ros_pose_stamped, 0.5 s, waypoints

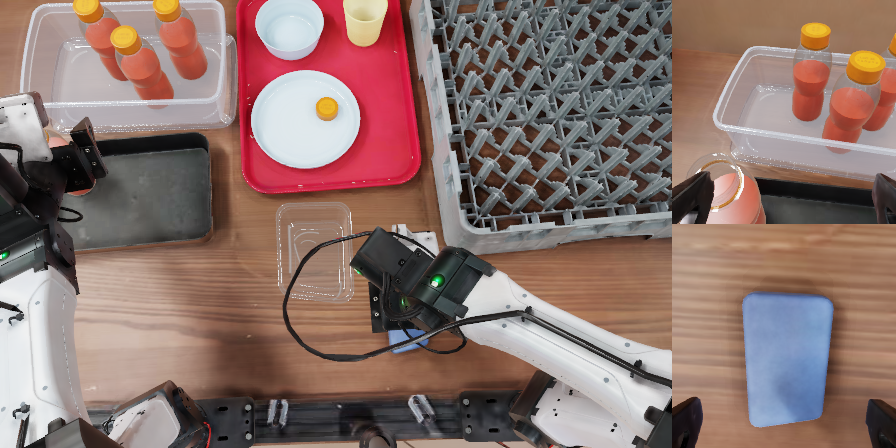R 153 -82 81, 10 0 -99, 4 -100 0, 79. L 372 385 224, 89 13 -44, 15 -99 2, 80. Camera 24 31 890, 30 -1 -95, -3 -100 0
right_pose: {position: {x: 0.1530, y: -0.0817, z: 0.0812}, orientation: {x: -0.998, y: -0.020, z: -0.052, w: 0.001}}
right_gripper: {position: 0.0792}
left_pose: {position: {x: 0.3720, y: 0.3847, z: 0.2240}, orientation: {x: -0.846, y: -0.067, z: -0.527, w: 0.032}}
left_gripper: {position: 0.0798}

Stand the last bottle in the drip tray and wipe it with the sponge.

right_gripper: {position: 0.0803}
left_pose: {position: {x: 0.3298, y: 0.4277, z: 0.2016}, orientation: {x: -0.852, y: -0.127, z: -0.504, w: 0.071}}
left_gripper: {position: 0.0800}
